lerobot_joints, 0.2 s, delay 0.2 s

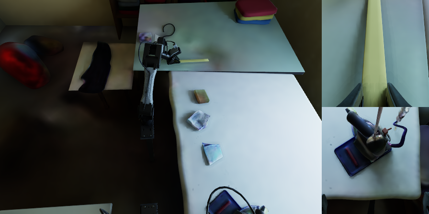R joints -12 77 99 -84 -7 -11, 274 -306 319, 49 2 -87, 2 -100 -1, 98. L joints 78 142 105 -27 53 61, 245 763 26, 83 8 -55, 8 -100 -2, 25. Camera 55 -208 967, 3 52 -85, 100 -6 0
{"right_j1.pos": -11.8, "right_j2.pos": 76.5, "right_j3.pos": 99.0, "right_j4.pos": -84.2, "right_j5.pos": -6.8, "right_j6.pos": -11.1, "right_grip.pos": 100, "left_j1.pos": 77.6, "left_j2.pos": 142.1, "left_j3.pos": 104.8, "left_j4.pos": -27.5, "left_j5.pos": 52.9, "left_j6.pos": 60.8, "left_grip.pos": 25}

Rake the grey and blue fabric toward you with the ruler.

{"right_j1.pos": -11.8, "right_j2.pos": 76.5, "right_j3.pos": 99.0, "right_j4.pos": -84.2, "right_j5.pos": -6.8, "right_j6.pos": -11.1, "right_grip.pos": 100, "left_j1.pos": 78.2, "left_j2.pos": 149.0, "left_j3.pos": 110.0, "left_j4.pos": -23.5, "left_j5.pos": 59.0, "left_j6.pos": 59.1, "left_grip.pos": 0}
